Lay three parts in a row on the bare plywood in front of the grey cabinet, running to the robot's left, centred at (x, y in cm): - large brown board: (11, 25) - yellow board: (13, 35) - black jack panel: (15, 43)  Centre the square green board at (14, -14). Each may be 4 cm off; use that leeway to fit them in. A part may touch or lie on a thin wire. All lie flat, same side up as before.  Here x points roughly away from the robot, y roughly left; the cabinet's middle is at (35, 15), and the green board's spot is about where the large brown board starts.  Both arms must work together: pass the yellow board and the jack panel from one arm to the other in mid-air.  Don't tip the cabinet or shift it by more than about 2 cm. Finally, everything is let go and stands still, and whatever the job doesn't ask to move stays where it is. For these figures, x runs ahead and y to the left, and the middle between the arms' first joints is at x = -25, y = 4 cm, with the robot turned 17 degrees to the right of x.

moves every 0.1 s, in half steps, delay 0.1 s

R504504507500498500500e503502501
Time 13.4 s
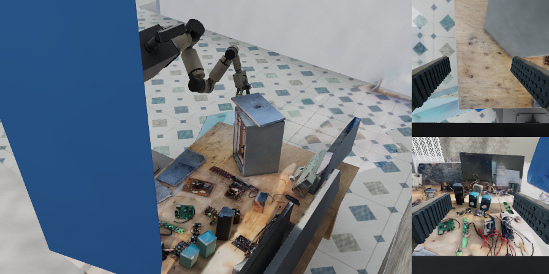C534 R416744545582526449448496414077e364710525 L561758719526594480444498417076e502732723

R517516522503492501500e511504502
R532532544506482501500e522506504
R544546565507474500500e533510509
R553558582508470502500e542514512
R560566592509466503500e552514516
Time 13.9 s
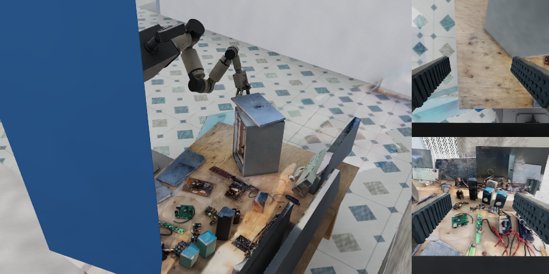C534 R424753558589529465463499407076e370712527 L561758719526594480444498417076e502732723

R564574602508462504500e560510517
R566580605504460507500e566508523
R567584602504462509500e571504527
R567586595502464511500e573498530
R567586585501466512500e575494532
